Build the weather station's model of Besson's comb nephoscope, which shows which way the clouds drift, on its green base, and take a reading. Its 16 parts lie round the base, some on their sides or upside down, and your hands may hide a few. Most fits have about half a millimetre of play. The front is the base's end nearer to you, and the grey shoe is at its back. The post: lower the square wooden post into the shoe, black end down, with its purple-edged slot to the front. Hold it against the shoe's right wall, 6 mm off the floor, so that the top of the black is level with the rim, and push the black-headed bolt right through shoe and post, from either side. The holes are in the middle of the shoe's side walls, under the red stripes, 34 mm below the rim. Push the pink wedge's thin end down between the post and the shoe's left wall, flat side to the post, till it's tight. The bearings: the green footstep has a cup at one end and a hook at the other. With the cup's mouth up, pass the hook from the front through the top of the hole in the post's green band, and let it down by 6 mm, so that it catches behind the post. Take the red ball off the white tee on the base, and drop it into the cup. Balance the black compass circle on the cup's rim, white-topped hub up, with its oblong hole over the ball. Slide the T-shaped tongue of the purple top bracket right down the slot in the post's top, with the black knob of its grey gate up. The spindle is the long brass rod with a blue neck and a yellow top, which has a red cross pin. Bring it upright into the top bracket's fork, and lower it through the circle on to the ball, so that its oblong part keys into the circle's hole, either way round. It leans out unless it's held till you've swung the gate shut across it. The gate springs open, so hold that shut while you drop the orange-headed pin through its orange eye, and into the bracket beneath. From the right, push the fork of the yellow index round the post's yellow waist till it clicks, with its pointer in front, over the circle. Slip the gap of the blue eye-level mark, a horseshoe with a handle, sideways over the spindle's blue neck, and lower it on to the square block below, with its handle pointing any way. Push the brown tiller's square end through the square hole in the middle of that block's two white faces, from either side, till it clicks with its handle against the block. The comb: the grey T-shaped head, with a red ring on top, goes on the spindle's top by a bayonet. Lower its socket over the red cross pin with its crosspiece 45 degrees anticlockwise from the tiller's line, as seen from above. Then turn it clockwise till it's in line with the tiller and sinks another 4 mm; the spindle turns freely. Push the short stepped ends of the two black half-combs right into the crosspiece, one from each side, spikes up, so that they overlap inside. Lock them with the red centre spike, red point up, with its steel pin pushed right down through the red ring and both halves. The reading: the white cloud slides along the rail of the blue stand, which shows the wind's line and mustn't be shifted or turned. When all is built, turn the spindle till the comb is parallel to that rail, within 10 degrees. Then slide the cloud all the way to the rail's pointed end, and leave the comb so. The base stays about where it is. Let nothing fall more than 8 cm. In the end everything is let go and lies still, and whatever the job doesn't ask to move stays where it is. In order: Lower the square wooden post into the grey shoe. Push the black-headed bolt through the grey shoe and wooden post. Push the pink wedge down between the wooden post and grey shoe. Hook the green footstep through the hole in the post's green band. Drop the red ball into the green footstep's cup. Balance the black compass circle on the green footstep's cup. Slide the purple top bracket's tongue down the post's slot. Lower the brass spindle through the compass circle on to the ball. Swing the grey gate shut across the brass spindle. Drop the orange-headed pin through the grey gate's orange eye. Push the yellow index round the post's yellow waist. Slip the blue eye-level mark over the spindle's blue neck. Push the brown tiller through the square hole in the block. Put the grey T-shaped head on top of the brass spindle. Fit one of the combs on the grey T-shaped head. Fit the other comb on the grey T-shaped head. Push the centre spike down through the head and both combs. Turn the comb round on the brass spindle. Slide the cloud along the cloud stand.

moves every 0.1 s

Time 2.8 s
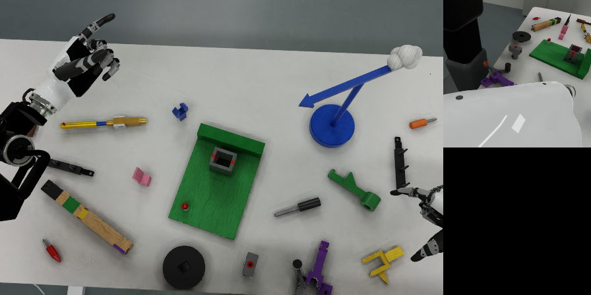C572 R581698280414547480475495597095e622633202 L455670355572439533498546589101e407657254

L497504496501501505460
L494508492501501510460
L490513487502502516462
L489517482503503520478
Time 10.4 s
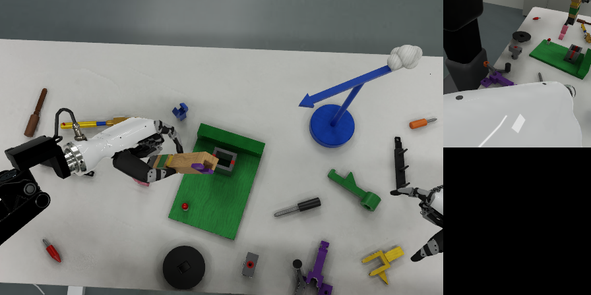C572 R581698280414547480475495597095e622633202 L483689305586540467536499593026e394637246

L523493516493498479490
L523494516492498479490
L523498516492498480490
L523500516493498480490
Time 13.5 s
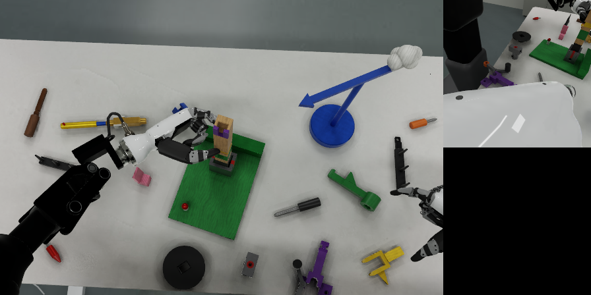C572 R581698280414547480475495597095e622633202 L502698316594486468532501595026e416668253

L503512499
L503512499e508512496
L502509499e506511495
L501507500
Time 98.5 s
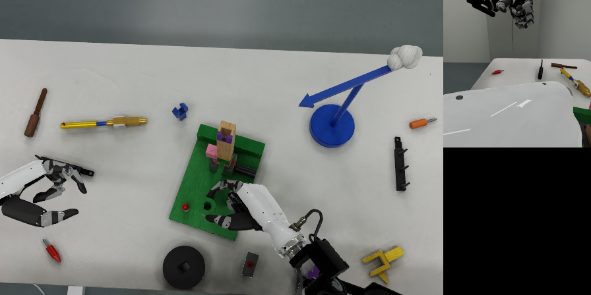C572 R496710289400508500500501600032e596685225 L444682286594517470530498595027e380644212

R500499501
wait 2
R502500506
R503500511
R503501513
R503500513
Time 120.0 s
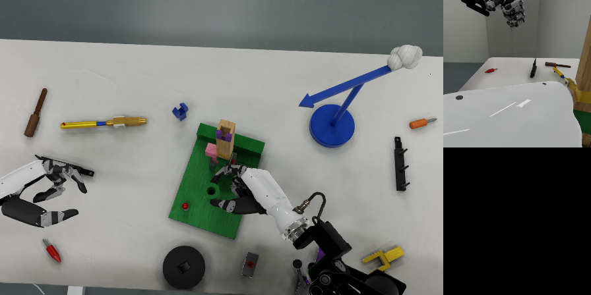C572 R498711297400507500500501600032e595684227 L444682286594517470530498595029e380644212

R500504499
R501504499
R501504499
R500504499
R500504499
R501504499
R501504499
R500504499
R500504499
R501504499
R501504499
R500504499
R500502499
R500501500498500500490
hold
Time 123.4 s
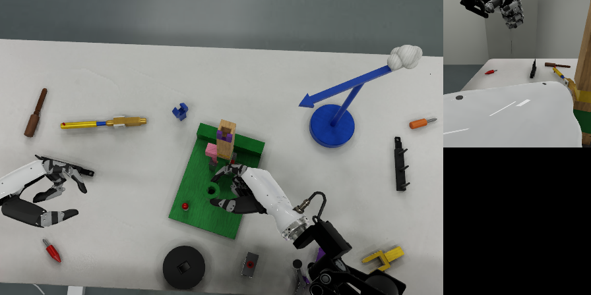C572 R498711297400506500500503600032e595684227 L444682286594517470530498595029e380644212

R498501496
R498501496
R498501497
R498501497
R498501496
R498501496
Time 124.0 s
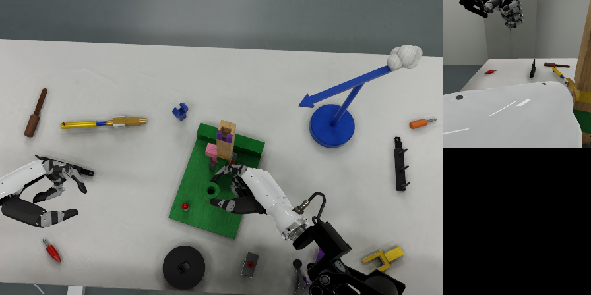C572 R498711297400507501501503600032e595684227 L444682286594517470530498595029e380644212

R498501497
R499501498
R499501498
R499501498
R499501498
R499501498
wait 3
R499501499500499501519
R499501499500499501519
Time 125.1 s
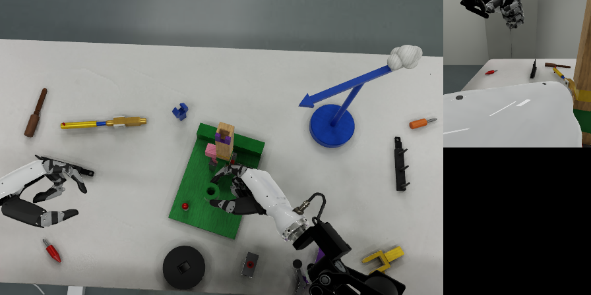C572 R498711296400506500500503600034e595684227 L444682286594517470530498595029e380644212

R499500499500500500513
R500498501
R500498502
R500498502
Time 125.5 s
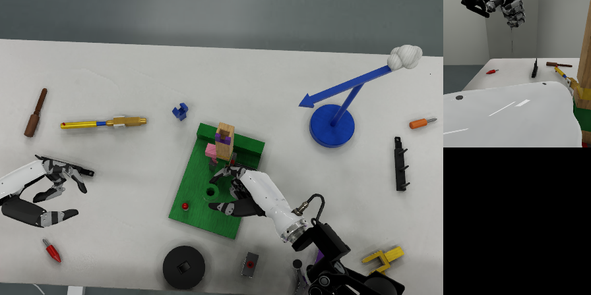C572 R498712296400506500500504600037e595684227 L444682286594517470530498595029e380644212

R501498501
R501499501
hold
hold
hold
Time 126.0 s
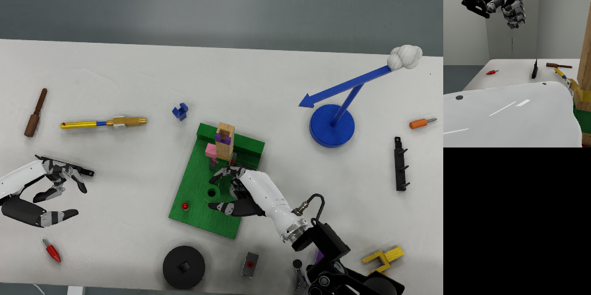C572 R498711296400506500500503600037e595684227 L444682286594517470530498595029e380644212

hold
hold
R501495500
R502489498
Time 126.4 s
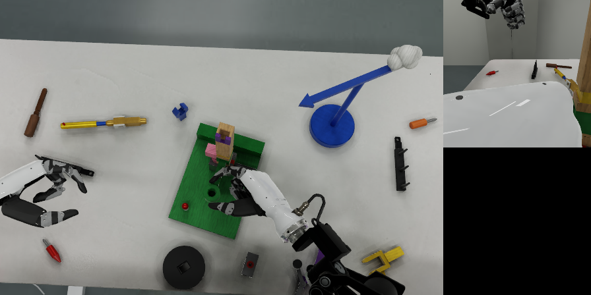C572 R498710295400506500500503600037e596684227 L444682286594517470530498595029e380644212

R502484497
R503483496
R511483494500500501500
R519484493500499502500 Le501509495
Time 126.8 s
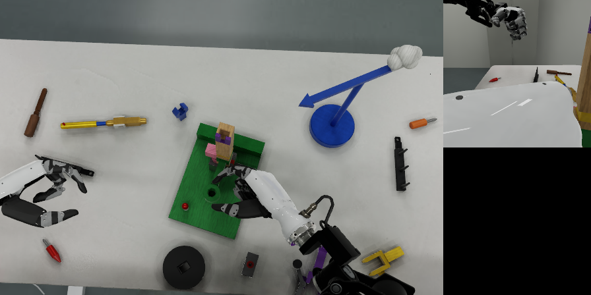C572 R501702293400504500500503600038e600680225 L444682286594517470530498595029e380644212

R536488491500500502500 Le501511495
R550490490501501503500
R560494490 L506508500501502504500
R564495491500502499500 L512514501503504508500
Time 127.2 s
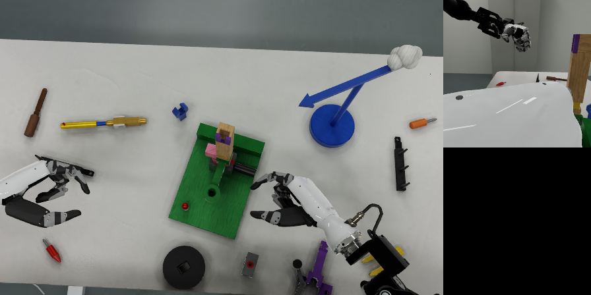C572 R520695289400498500500500600038e612670214 L446685286593522469532499595029e380647212

R565495490501503497500 L520521502505507511500
R565496488500502496500 L525526503506508514500e507525512
R564495485499501496500 L528527505508509515500e509526515
R564495485499501495500 L528527506509510515500
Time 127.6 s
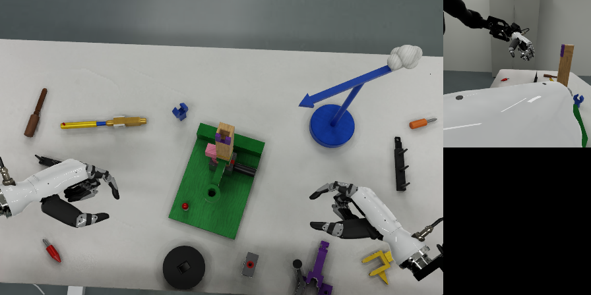C572 R544690283400500501501499600038e621652200 L455697286581544461545498590029e383654218

R563493483498501495500 L528527506509510515500
R563490481498500495500 L528526507509509515500
R549492484498500495500 L528525508509509515500
R536494489497501496500 L528524509510509515500
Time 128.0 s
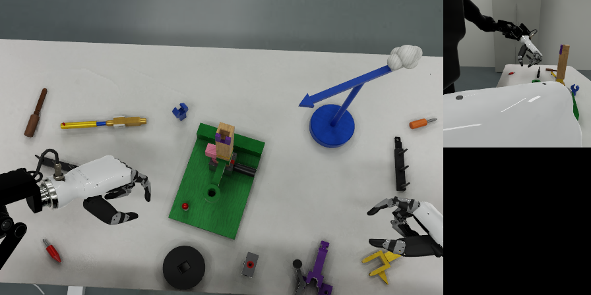C572 R565685276400504500500500600038e621632194 L466709289561567458558498582029e388661227

R529493490 L527522510510509515500
R529493491 L527521510510509514500
R522495495497500497500 L527518511511508513500
R514503493497500499500 L516508508506504507500
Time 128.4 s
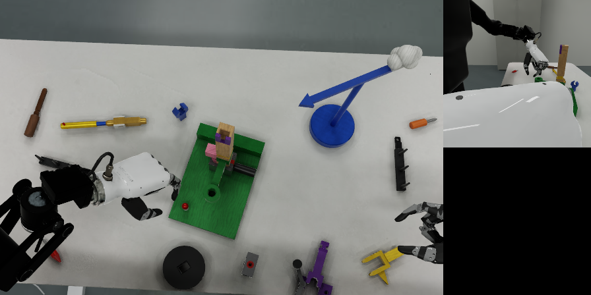C572 R573680274400507499499500600038e620625192 L475718291541583462568499573029e395665236

R512499493 L516507508506503507500
R518510484495503502500e500516475 L515510510508503509500
R524511482493504501500e499516472 L518507508507504507500
R521512486493504500500e499510479 L509503507504501504500
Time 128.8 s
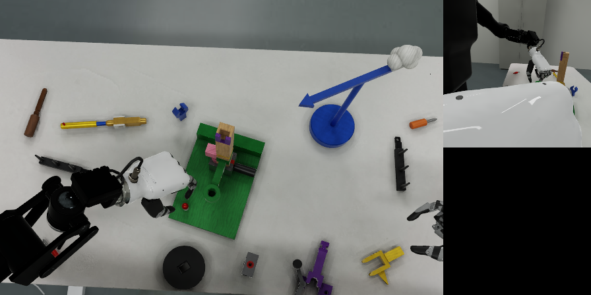C572 R577678272400507498498500600038e620629187 L481722293530590467573501568029e400667240

R512514490494504501500 L503499505
R503504497 L500498505
L500498504
L500498504
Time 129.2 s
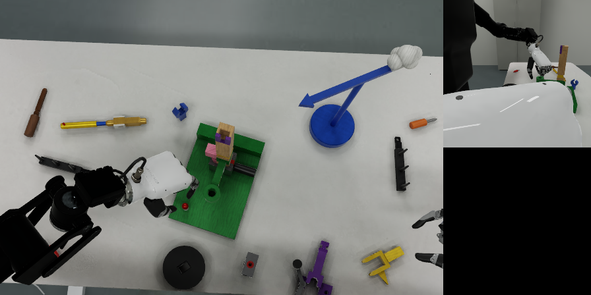C572 R579680270400506500500503600038e619630184 L481722294529590468573501568029e400667241

L500498504
L500499502
hold
hold
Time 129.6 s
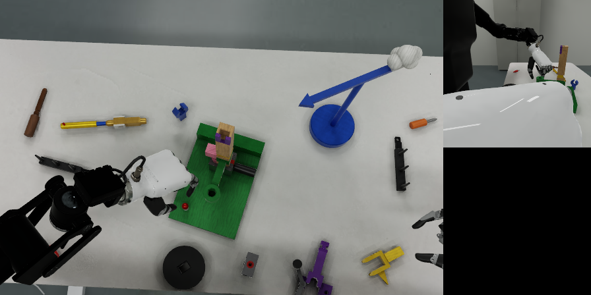C572 R579680270400506500500503600038e619630184 L481722294530590469572500569029e400668241

hold
hold
L501506499
L502512498
L501515497
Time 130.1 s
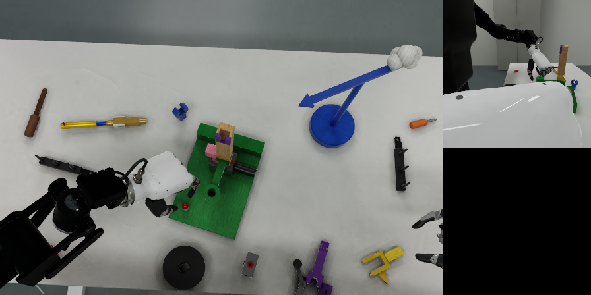C572 R579680270400506500500503600038e619630184 L482724294530590469572500569029e401669240

L501514498
L501512498
L501510498
L501509498
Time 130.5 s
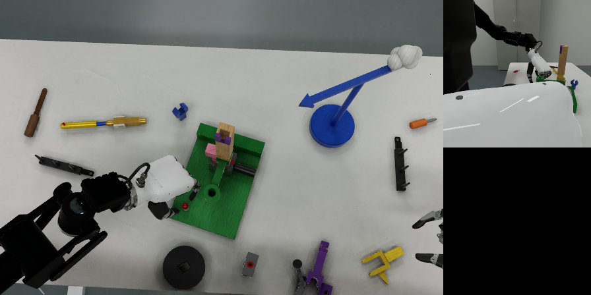C572 R579680270400506500500503600038e619630184 L482728294530590469572500570029e402671240

L501508498
L500505499
L500502499
hold
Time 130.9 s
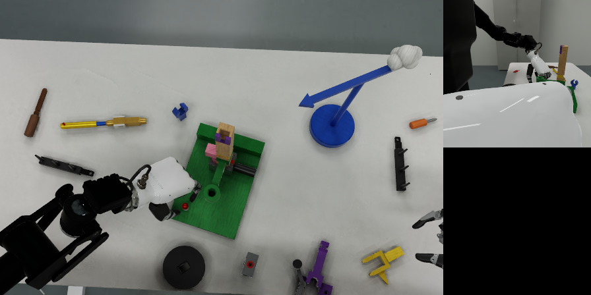C572 R579680270400506500500503600038e619630184 L482730293530590469572500570029e402671239

hold
L500501500499501499468
L500501500499501499468
L499500501500500500494
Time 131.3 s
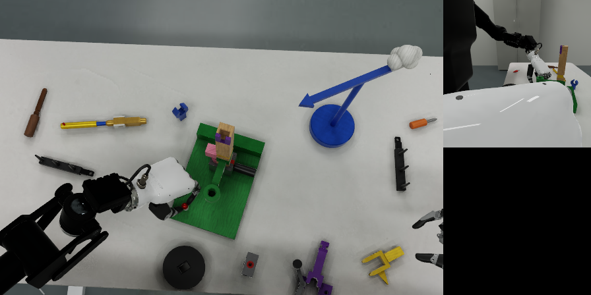C572 R579680270400506500500503600038e619630184 L482731293530590468572500569012e402671239

L500500500500500500494
L500500500500500500494
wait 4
L500495500
L499490501
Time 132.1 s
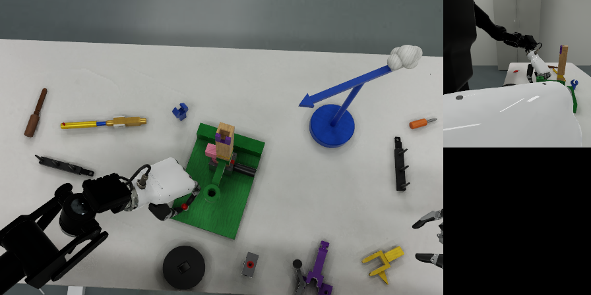C572 R579680270400506500500503600038e619630184 L482730293530590468572501569013e402671240

L499484502
L499482502
L500479502
L501476502501499499494
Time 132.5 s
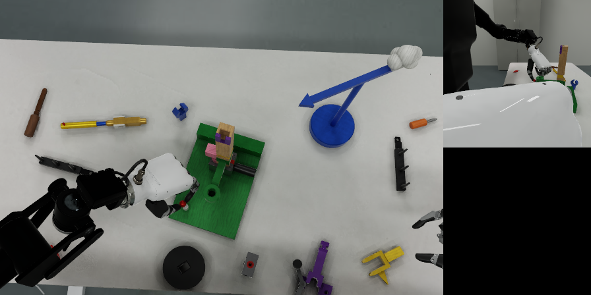C572 R579680270400506500500503600038e619630184 L482724293530590467572501569013e401669240

L502467500501498498494
L502460498501497498494
L500452493502496500494
L498447487501497501494
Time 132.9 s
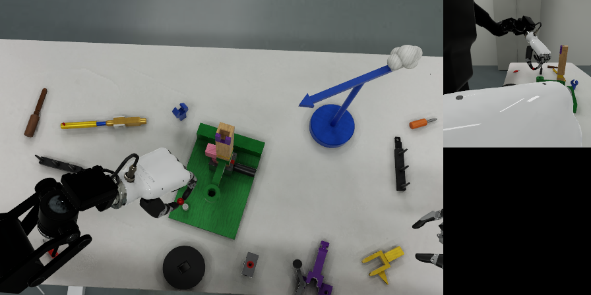C572 R579680270400506500500503600038e619630184 L482705290533589469569500573013e398665240

L501459486500499501494e492478506
L503474489500499502494e494478509
L502481489499499504494
L503481489498500503494
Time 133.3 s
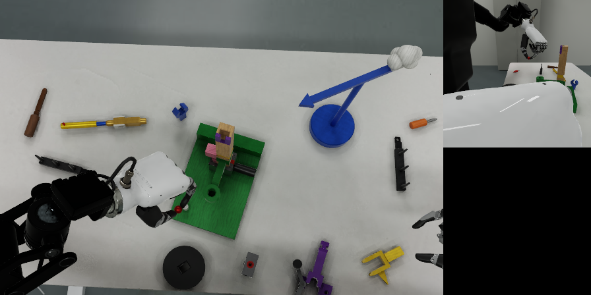C572 R579680270400506500500503600038e619630184 L482694285530589467567505574013e397659244

L518500507501501499494
L532520524503502496494e519504519
L529527522502503497494e517502517
L518524521504503499494
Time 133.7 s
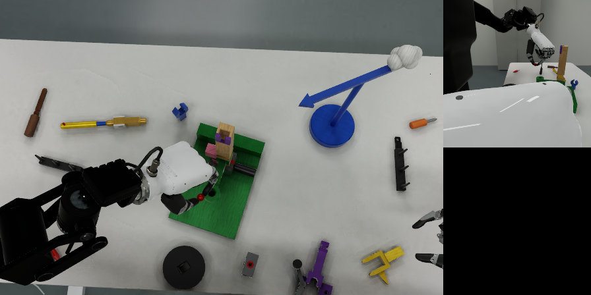C572 R579680270400506500500503600038e619630184 L492700291532590469569500572013e403659249

L513519515504503499494
L508516509503503500494
L505514505
L503513502
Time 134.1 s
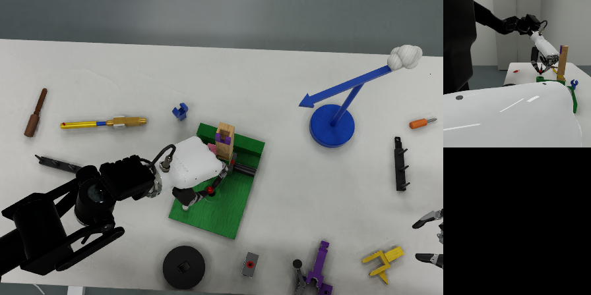C572 R579680270400506500500503600038e619630184 L496707296532591473572496570013e406662251

L501507500
L500502500
hold
hold
L501503500
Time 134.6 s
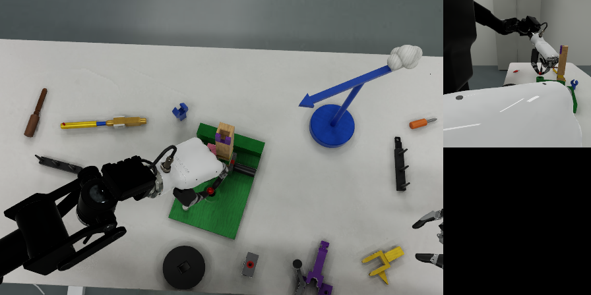C572 R579680270400506500500503600038e619630184 L496708297532591472572496570013e407662251

L501505500499500499494
L501507499
L500507500
L500505499
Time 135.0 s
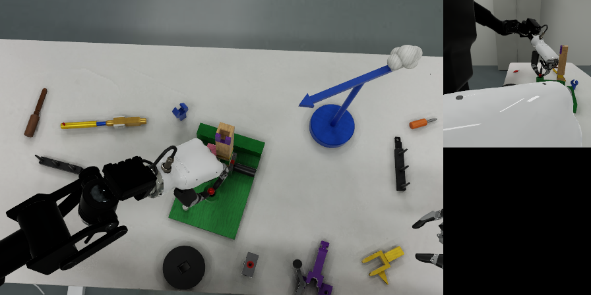C572 R579680270400506500500503600038e619630184 L496711297533590471572496570013e407663250

L500504499
L501502500
hold
hold
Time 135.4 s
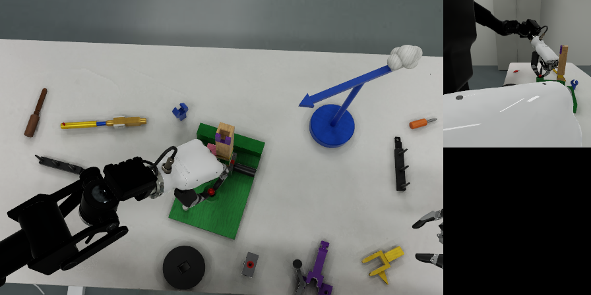C572 R579680270400506500500503600038e619630184 L496711297533590471571496570013e407664250

hold
L500501500500501500520
L500501500500500500520
L500500500501500500511
hold
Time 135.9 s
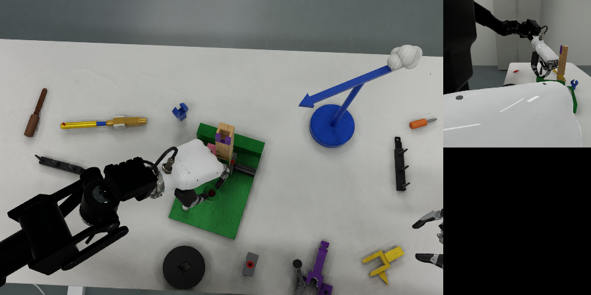C572 R579680270400506500500503600038e619630184 L496711297533590472572496570019e407664250

hold
hold
hold
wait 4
L498496498499500500540
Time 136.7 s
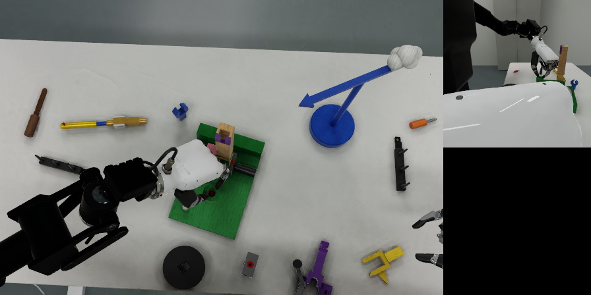C572 R579680270400506500500503600038e619630184 L496711296532590471572496569029e407663250

L495492496499500500540
L494487495500500499540
L493485494501499499537
L492487491502501501524
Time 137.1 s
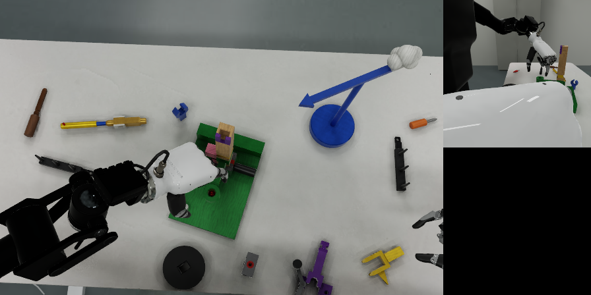C572 R579680270400506500500503600038e619630184 L493707293532590471572496569086e403661248

L491488488502503502508
L490496481505507504500
L488504474507511505500
L487518464507514506500
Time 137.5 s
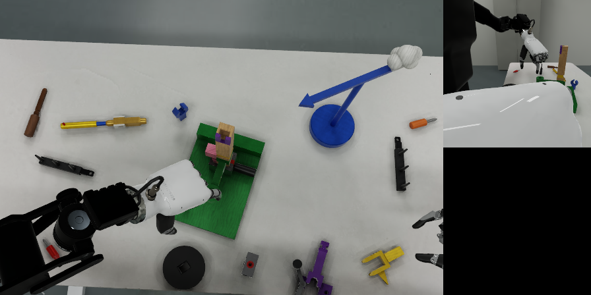C572 R579680270400506500500503600038e619630184 L489706286525593474579496561089e398659245

L485528461507515507500
L487534459505515506500
L489535462504514505500
L493529469502511503500
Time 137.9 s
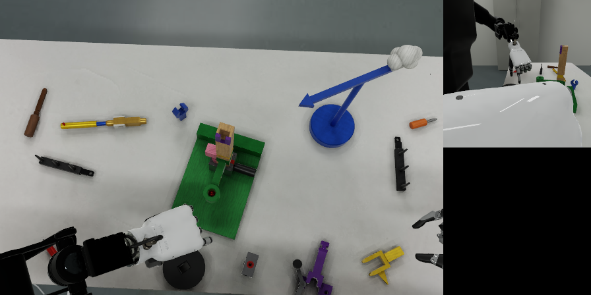C572 R579680270400506500500503600038e619630184 L484720269511597480592498540089e393658238

L496522476501508502500
L498511488501504501500e499497500
L500503496e499495503
L500499503
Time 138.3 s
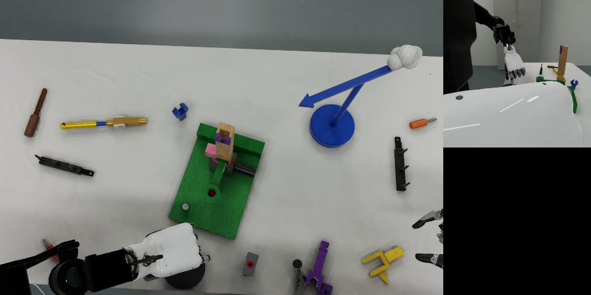C572 R579680270400506500500503600038e619630184 L483725264508598480594499535089e392657237

L500498502
L500498502
L501499502
L501499501
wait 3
L501505500
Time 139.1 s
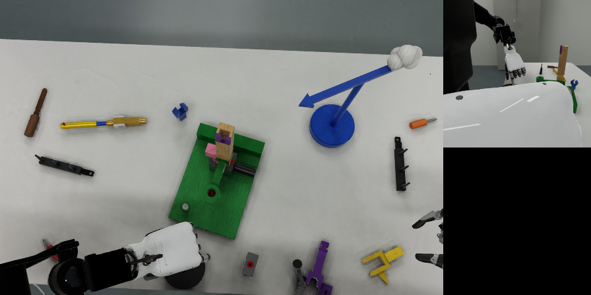C572 R579680270400506500500503600038e619630184 L483725264509598481594498535089e392657237

L501511499
L499515498
L499514498
L500513498e503499505
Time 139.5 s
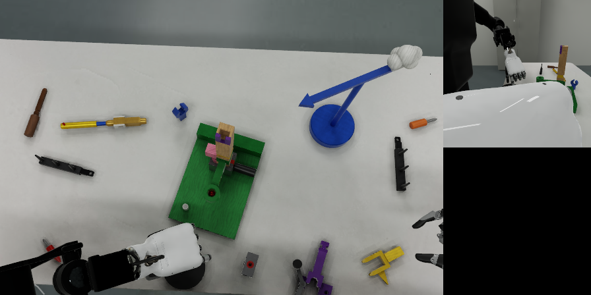C572 R579680270400506500500503600038e619630184 L483729264509598481594498535089e393659237

L500511497e503497507
L499509499
L500508499
L500505499
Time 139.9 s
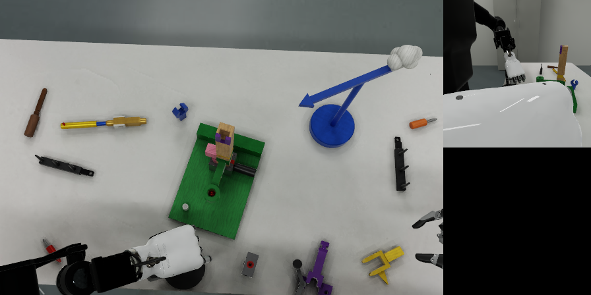C572 R579680270400506500500503600038e619630184 L483733264509598481594498535089e394659239

L499502499
L499501499
hold
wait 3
L499501500500500500460
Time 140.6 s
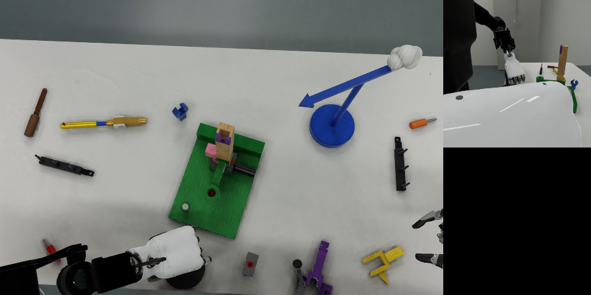C572 R579680270400506500500503600038e619630184 L483733264509598481594498535086e394659239

L500501500500500500460
L500501500500500500460
L500500500500500500460
L500500500499500500460
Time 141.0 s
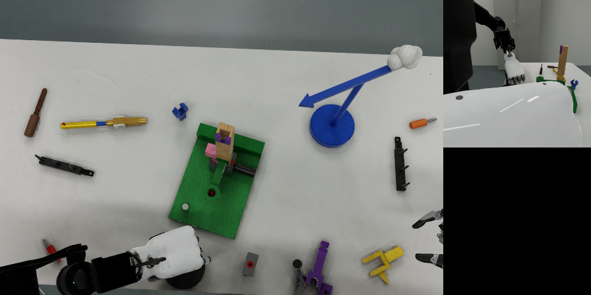C572 R579680270400506500500503600038e619630184 L483733264509598481594498535083e394659239

hold
hold
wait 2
R496502502496502503507 L500495500
R492503504493503506507 L500490500
